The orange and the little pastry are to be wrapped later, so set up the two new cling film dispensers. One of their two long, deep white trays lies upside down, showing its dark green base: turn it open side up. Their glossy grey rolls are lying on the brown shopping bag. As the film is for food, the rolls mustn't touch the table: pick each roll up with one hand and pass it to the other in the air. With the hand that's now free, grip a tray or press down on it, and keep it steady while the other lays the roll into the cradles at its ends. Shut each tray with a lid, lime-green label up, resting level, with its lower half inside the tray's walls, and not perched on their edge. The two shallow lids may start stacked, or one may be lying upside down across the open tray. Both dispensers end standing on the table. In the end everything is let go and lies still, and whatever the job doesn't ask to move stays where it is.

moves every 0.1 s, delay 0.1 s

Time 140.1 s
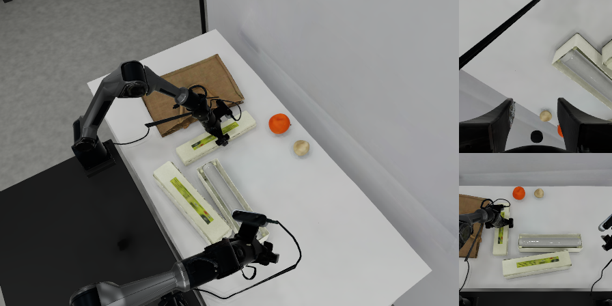C559 R519725314540584535412526539049 L486780439524596516445500584099

R505490501501501496500 L497503499
R506490501502501496500 L499501499
R506490500502501496500
R506490500501501496500
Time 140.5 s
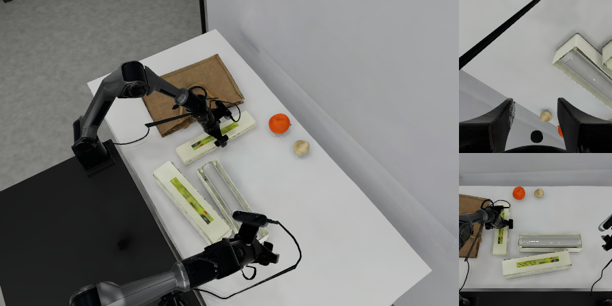C559 R519725314540584535412526539049 L485781439523596515445500584099

R505490501501501496500
R505490501502501496500 L500500500500500500460
R506490500502501496500 L500500500500500500460
R506490500502501496500 L500500500500500500460
R505490501501501496500 L500500500500500500460
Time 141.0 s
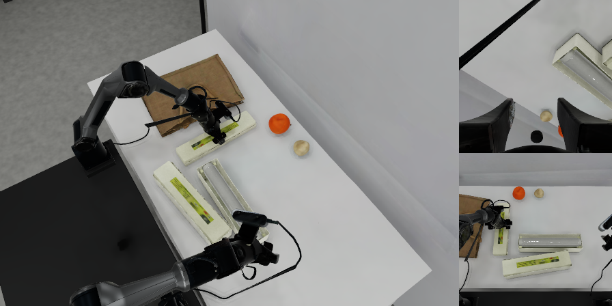C559 R519725314540584535412526540049 L485781439523596515445500584070

R505490501501501496500 L500500500500500500460
R505490501501501496500 L500500500500500500460
R506490500502501496500 L500488500
R506490501502501496500 L499475500
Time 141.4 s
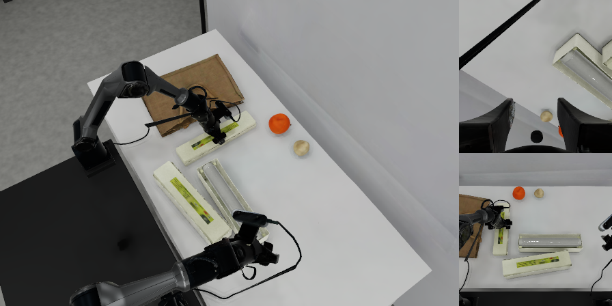C559 R519725314540584535412526540049 L485781439523596515445500584070

R506490500501500496500 L502464492501507500490
R505490501502500496500 L507456485501513500490
R505490501502500496500 L512461476501520499490
R505490501502501496500 L515466470501523499490
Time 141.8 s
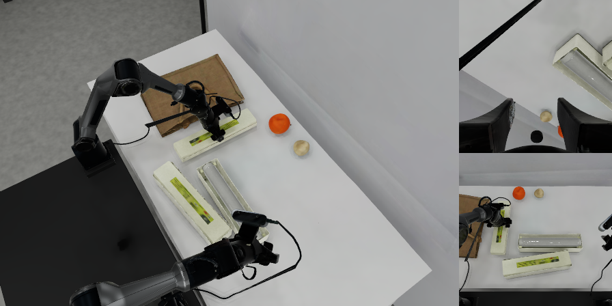C559 R519725314540584535412526539049 L485773437522596514452498588070

R505490501502501496500 L518469466501525498490
R506490501502502496500 L518469465500525497490
R506490501502501496500 L519469462500525497490
R505490500502501496500 L518469460499525497490
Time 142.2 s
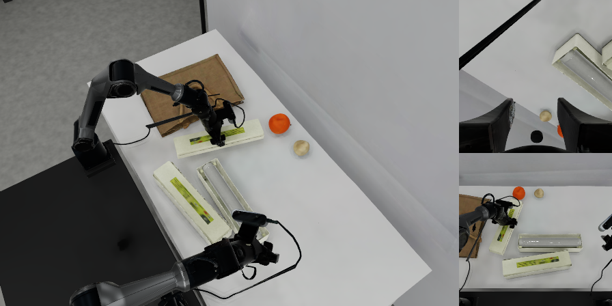C559 R519725314540584535412526539049 L488767427525596508476498597070

R505490500501501496500 L514475471499517497490
R505490501502501496500 L513476469499517497490
R505490501502501496500 L514476465499519497490
R506490500501501496500 L512479471499515497490
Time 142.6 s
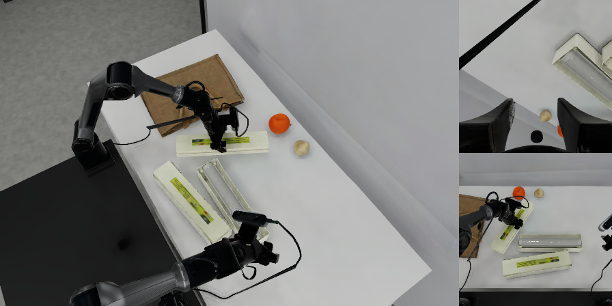C559 R519725314540584535412526539049 L491762417526596501497499600070

R505490501501501496500 L512480467499517496490
R505490501501501496500 L511481463498519496490
R506490500502501496500 L512480456498524496490
R506490500502501496500 L512480451498526495490
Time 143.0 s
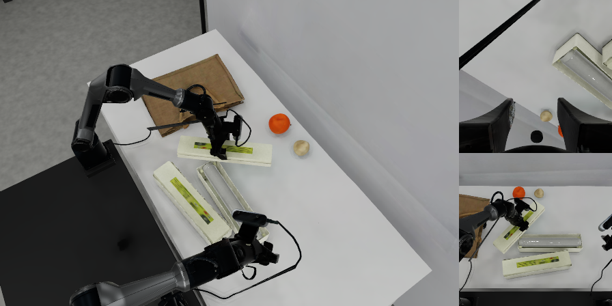C559 R519725314540584535412526540049 L493759407527596495516501599070

R506490500501501496500 L510482450498525495490
R505490501502501496500 L509485449498524496490
R505490501502501496500 L506488463499517497490
R505490501501501496500 L506489463499518497490
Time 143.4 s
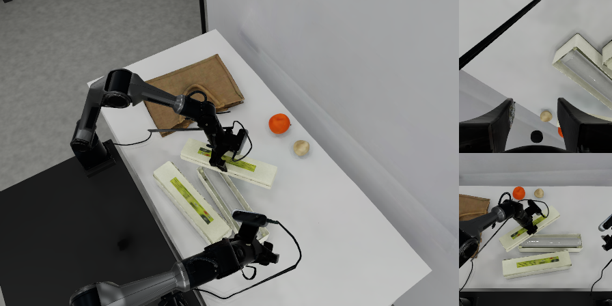C559 R519725314540584535412526539049 L495755393528595486542501591070

R505490501502501496500 L505489460498519496490
R506490500502501496500 L505489467498516497490
R506490500502501496500 L504488464498518497490
R505490501501501496500 L505487461498520497490
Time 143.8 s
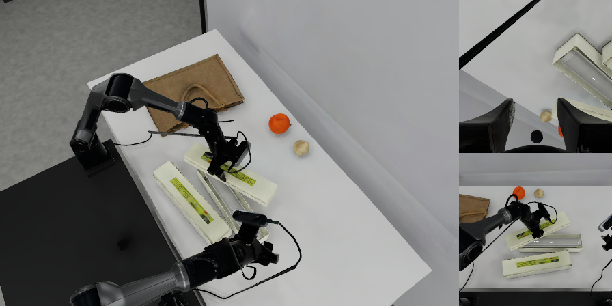C559 R519725314540584535412526540049 L496754384527594481557500582070

R505490501502501496500 L504487457498523496490
R505490501502501496500 L503488458497523496490
R506490500502501496500 L502489467497518497490
R505490501501501496500 L502492473497515497490
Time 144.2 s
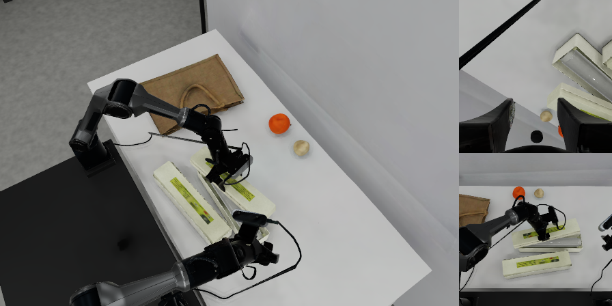C559 R519725314540584535412526540049 L497753373525593474574500567070

R505490501501501496500 L502493477498513497490
R505490501502501496500 L501494478498512497490
R506490500502501496500 L501494481498509498490
R506490500501500496500 L501496486498506498490
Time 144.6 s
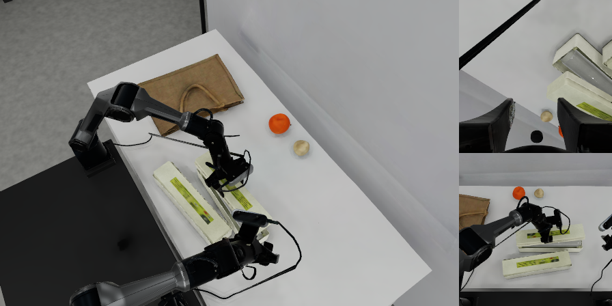C559 R519725314541584535412526540049 L497753368523593470582499557070

R505490501501500496500 L502498490498504499490
R505490501502500496500 L502500491498503499490
R505490501502501496500 L502501491498503498490
R505490501502501496500 L503500491498503498490
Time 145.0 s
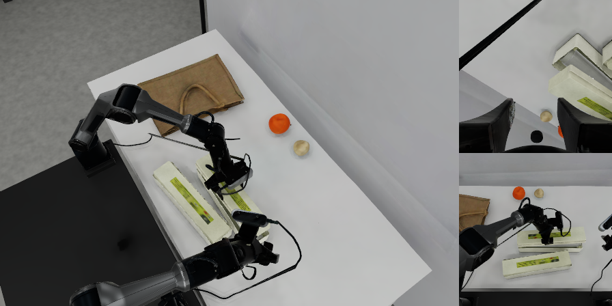C559 R519725314541584535412526539049 L497755366521593469584499555070

R505490501502501497500 L503498492498502497490
R505490501502501496500 L502497493498502498490
R505490501502501496500 L502496493
R505490501502501496500 L502495493
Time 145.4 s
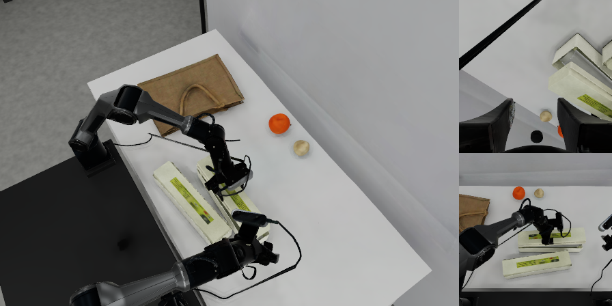C559 R519725314540584535412526539049 L497757366521592468585499553070

R505490501502501496500 L502495493
R505490501502501496500 L502494493
R505490501502501496500 L502494493
R505490501502501496500 L502493493
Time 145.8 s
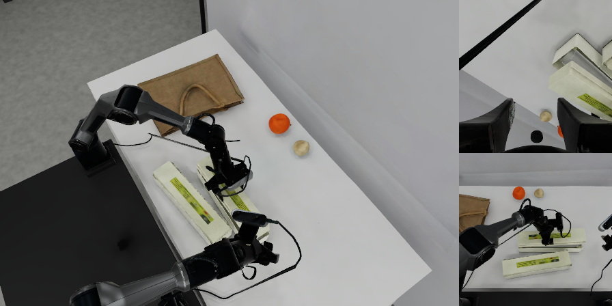C559 R519725314540584535412526539049 L497757366521592468585499553070

R505490501502501496500 L502494494
R505492501501501497500 L502494496
R504493501 L502494496
R503495500 L503494496
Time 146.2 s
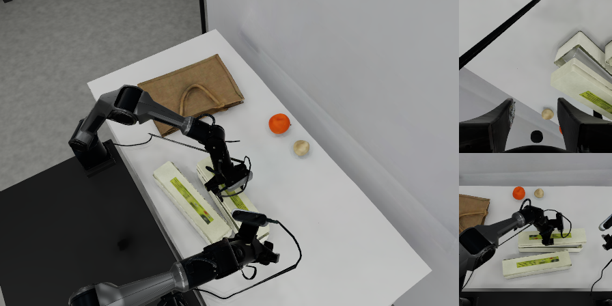C559 R519724314542583536412527540049 L497757365521592468585499553070

R503496500 L503494496
R502497500 L503494496
R502497500 L503494496
R502497500 L502494496
R502497500 L502495496
R502497500 L502496497
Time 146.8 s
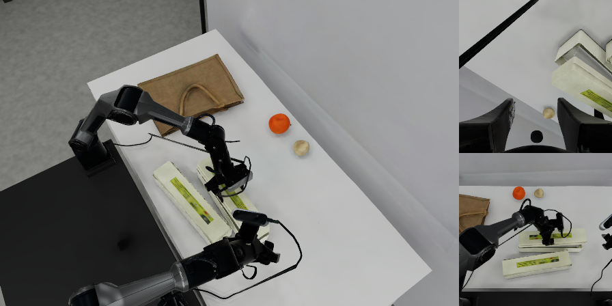C559 R519723314542583536413527541049 L497757365521592467585499553070

R502497499 L502496498
R502497499 L502496498
R502497500 L502496499
R502497500 L502496499
R502497500 L502496499
R501498500 L501497499
R501498500 L501497499
R501498500 L501497499
R501498500 L501497499
R501498500 L501497499
R502498500 L501497499
R502498499 L501497499
R501498499 L501497499
R501498500 L501497499
L501497500
R501498500 L502505500
R501498500 L504512500
R501498500 L503516501
L501519502
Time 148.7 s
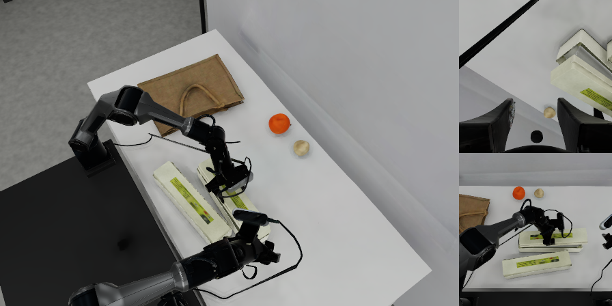C559 R520723314543583536413527541049 L498757364522592466585498552070

L498516504
L496514506
L495512507501499502490
L495511509501499502490
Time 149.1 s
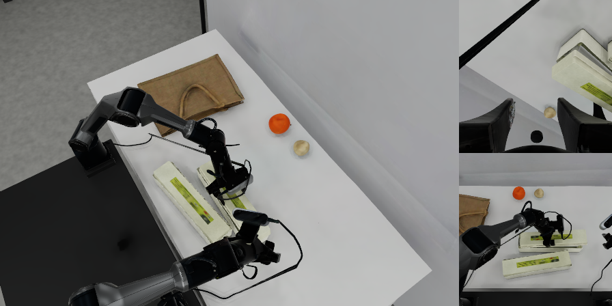C559 R520723314543583536413528541049 L498761364523591466586498552070

L495511509502498503490
L495511509503499503490
L496511508504499504490
L496513508505499504490
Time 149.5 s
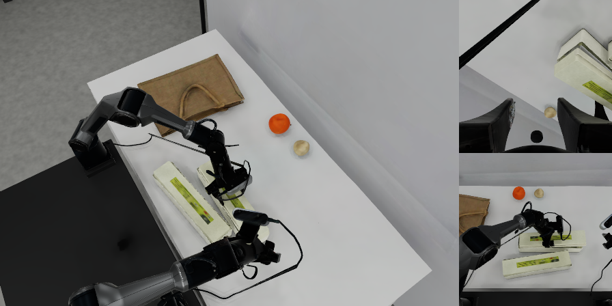C559 R520722314543583536413528541049 L497762365522592467586498551070

L496512508505498505490
L496511506505499504490
L496509504505499504490
L496509503504500504490
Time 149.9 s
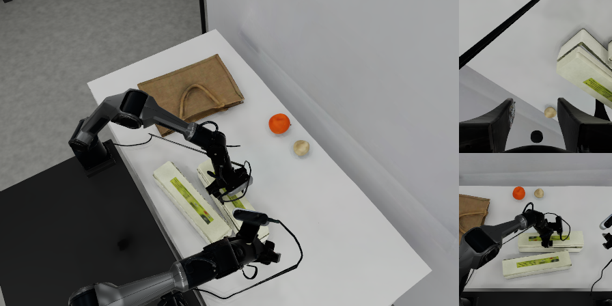C559 R520722314543583536413528541049 L497765366520594472585498553070

L496509503504500504490
L496510503504500504490
L497510503504500504490
L497509503503500504490
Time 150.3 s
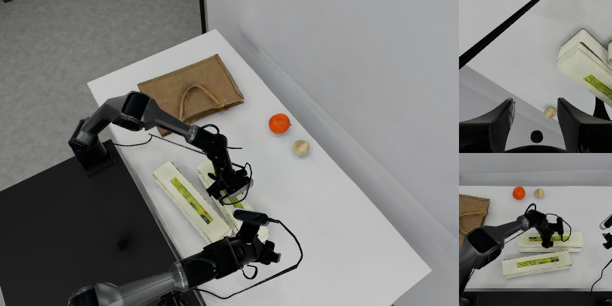C559 R520722314543583536413528541049 L497767366518595474585498552070

L497507503503500503490
L496505503502500503490
L496504503
L496503503
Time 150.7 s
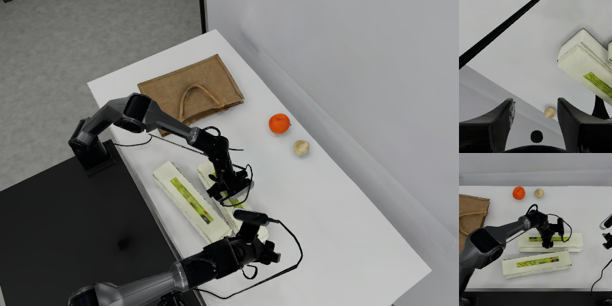C559 R520722314543583536413528541049 L497768366517596476585498552070

L497503503
L497503503
L497503503
L497504503
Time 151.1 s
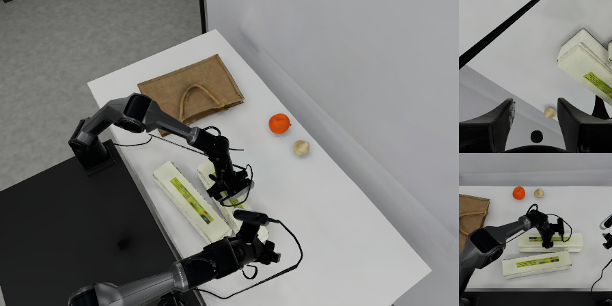C559 R520722314543583536413528541049 L497768366517596476585498552070

L497504503
L496504503
L496503503
L496503503
L496503503
L496505503
L496507503503499502490
L496507503502500502490
L497506503
L497505503
L497504503
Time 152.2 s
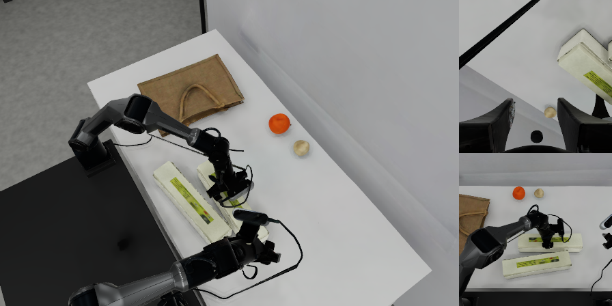C559 R520722314543583536413528541049 L497769366516596477585498552070

L498504503
L498504503
L498504503
L498503503
L498503503
L498503502
L498503502
L498503503
L498503503
L498503502
L498503502501500501519
L498503503501500501519
L498503503501500501516
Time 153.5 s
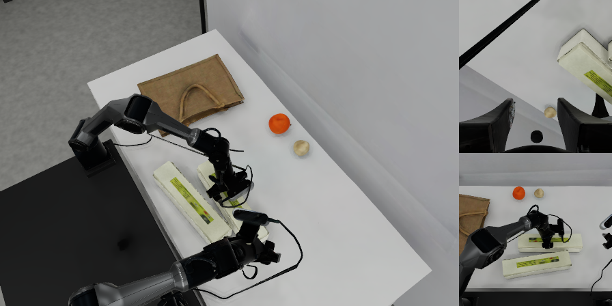C559 R520722314543583536413528541049 L497769366516596477585498552079

L498503502
L498503502
L498503502
L498503502
L497490502
L497477502
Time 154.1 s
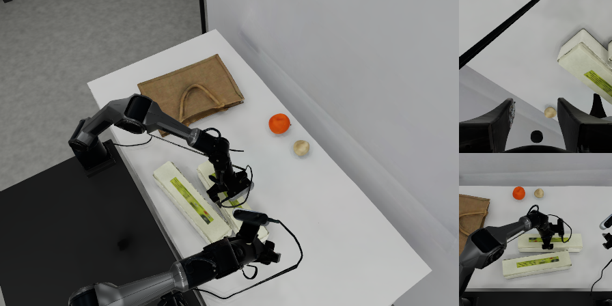C559 R520722314543583536413528541049 L497769366516596477585498552087

L497465516500494501500
L498457529500488499500
L498464540499484499500
L497475548500482499500
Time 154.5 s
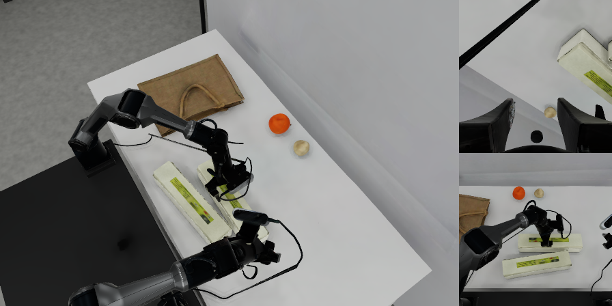C559 R520722314543583536413528541049 L496759370517596478582498557087

L494485548500482500500
L494492534500488501500
L496490532500488499500
L496488535500488498500
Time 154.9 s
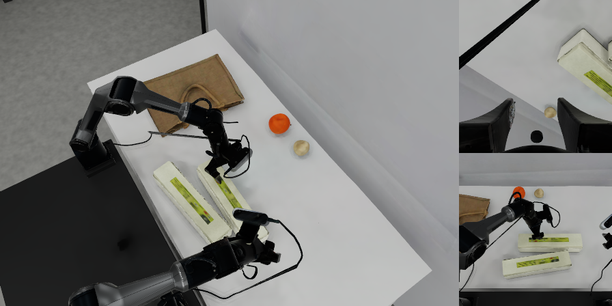C559 R520722314543583536413528541049 L495753384520596482571499571087

L496486542500485498500
L498488535500488498500
L497489536500487498500
L495489537500486498500
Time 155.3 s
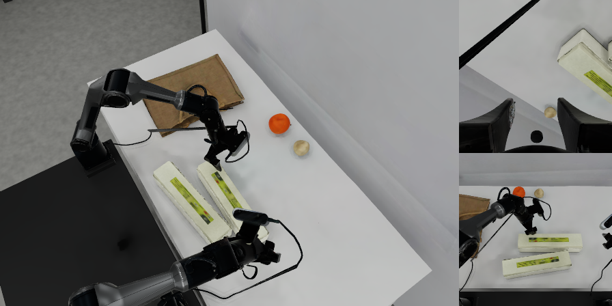C559 R520722314543583536413528541049 L494750395523596485561498579087

L493487542500485497500
L495489533500488497500
L495489535500488497500
L494489537500487497500
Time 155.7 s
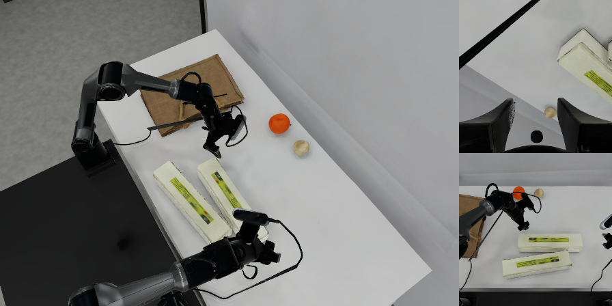C559 R520722314543583536413528541049 L492746406527596488549497587087

L492488539500486497500
L494490533500488497500
L494491529500489498500
L495492525500490498500
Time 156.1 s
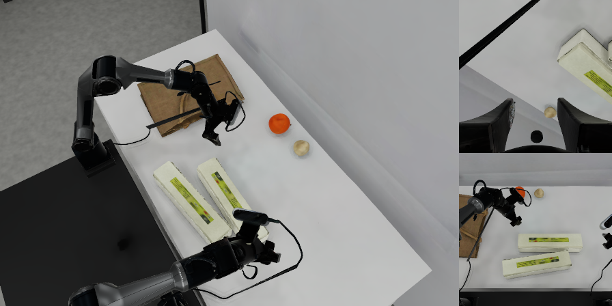C559 R520722314543583536413528541049 L491743416530595492537496593087

L495493523500490498500
L495494520500491498500
L496495517500493498500
L497497512501495498500
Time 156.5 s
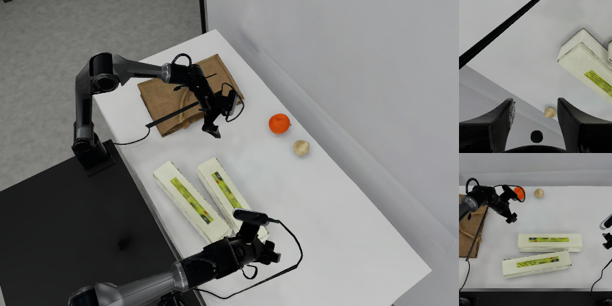C559 R520722314543583536413528541049 L489741422532595494528496596087

L498497510501496498500
L498497510500496498500
L497496511500495498500
L497496512500495498500
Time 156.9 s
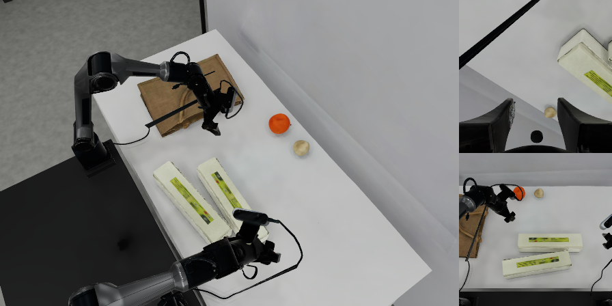C559 R520722314543583536413528541049 L489740425533594496525496597087

L497496512500495498500
L498497509500496499500
L499498505500497499500
L499498503
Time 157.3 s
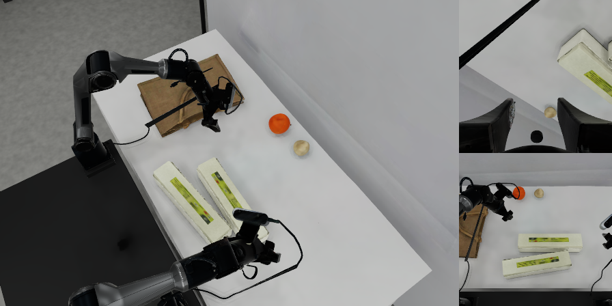C559 R520722314543583536413528541049 L488740427534594497521496598087

L499499503
L499499503
L499499503
L499499503
L499498503
L500499502
L500499502
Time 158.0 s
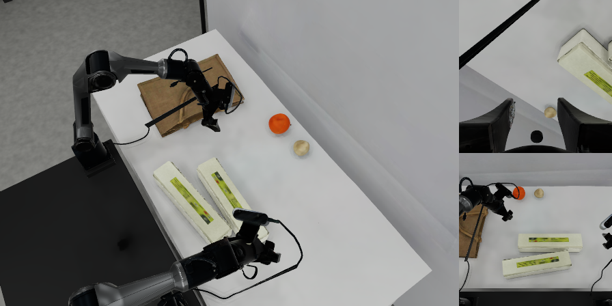C559 R520722314543583536413528541049 L488739428534594497520496598087

hold
hold
hold
hold
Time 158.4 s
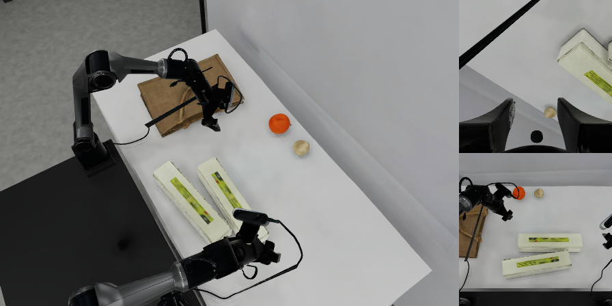C559 R520722314543583536413528541049 L488739428534594497520496598087

hold
hold
hold
hold
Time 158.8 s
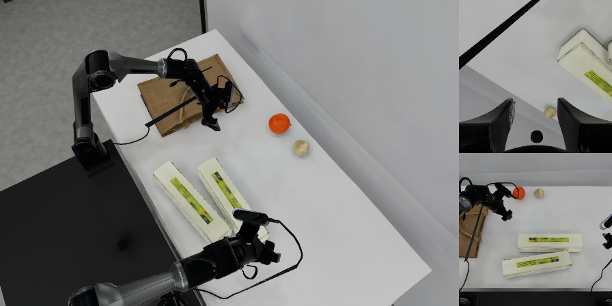C559 R520722314543583536413528541049 L488739428535594497520495598087

hold
hold
hold
hold
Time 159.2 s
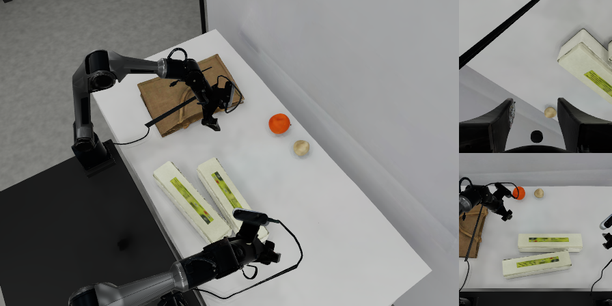C559 R520722314543583536413528541049 L488739428535594498519495598087

done
